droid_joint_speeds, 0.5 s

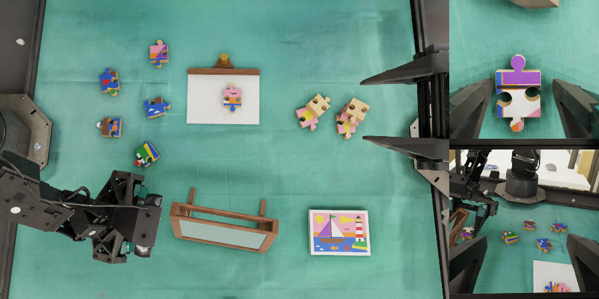R joints 1 -53 71 0 -15 -10, -3 -177 269, -2 100 -5, 99 3 16, 65. L joints -29 1 49 24 19 -43, -143 163 18, -6 -38 -92, -99 16 0, 48. Camera -133 8 664, 19 1 -98, 1 -100 0

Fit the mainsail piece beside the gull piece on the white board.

[0.00, 0.00, 0.00, 0.00, 0.00, 0.00, 0.00, 0.00, 0.00, 0.01, 0.01, -0.01, -0.01, 0.62]
